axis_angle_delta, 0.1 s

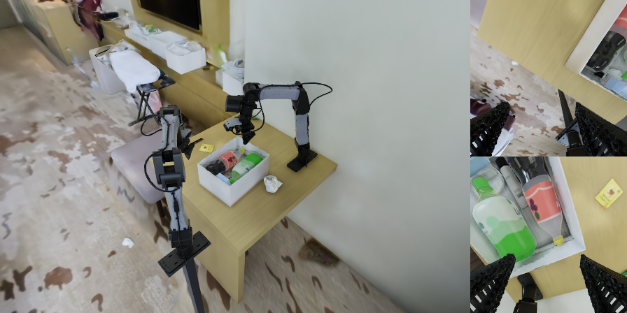R 201 -119 210, 6 12 -99, 93 -36 2, 93. L 293 190 220, 12 -9 -99, -86 -51 -6, 93. Camera -546 628 1040, 54 -51 -67, -68 -73 0

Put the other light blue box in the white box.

right position: 0.3 -3.7 1.0; rotation: -0.24 0.05 -0.97 4.0; gripper: 9.4
left position: 0.0 0.0 0.0; gripper: 9.4
